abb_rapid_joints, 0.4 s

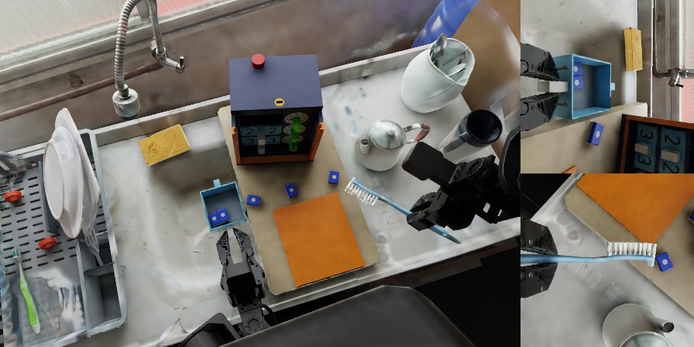R joints -56 -92 82 -132 -78 56 -8, 245 -350 101, 12 11 -99, 64 -77 -1, 8. L joints -6 27 -75 -95 36 -10 67, 336 26 13, 88 0 -48, 0 -100 1, 14. Camera 151 12 874, 33 -10 -94, -29 -96 0
T_ROB_R: MoveAbsJ [-55.5,-91.9,82.3,-132.3,-78.0,55.6,-7.7], vmax, fine, tool0;
T_ROB_R: g_MoveTo 8.3;
T_ROB_L: MoveAbsJ [-6.2,26.7,-75.1,-95.4,35.9,-10.3,66.6], vmax, fine, tool0;
T_ROB_L: g_MoveTo 14.0;

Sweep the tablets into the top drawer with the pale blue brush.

T_ROB_R: MoveAbsJ [-56.0,-79.6,81.7,-129.8,-112.4,50.4,-44.3], vmax, fine, tool0;
T_ROB_R: g_MoveTo 0.0;
T_ROB_L: MoveAbsJ [-6.2,26.7,-75.2,-95.4,35.9,-10.3,66.7], vmax, fine, tool0;
T_ROB_L: g_MoveTo 0.0;
